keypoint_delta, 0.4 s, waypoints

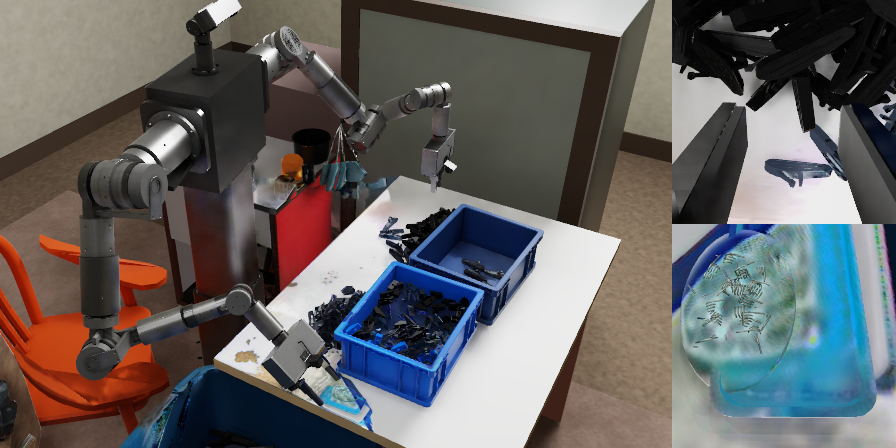R -22 1309 1224, 67 67 -33, -45 0 -90, 80. L 297 1149 1881, 1 100 0, -46 0 -89, 28. Camera 1332, 0 56 83, 100 0 0

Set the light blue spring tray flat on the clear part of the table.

R501503500497500496500501504 L500500500498501495502500503
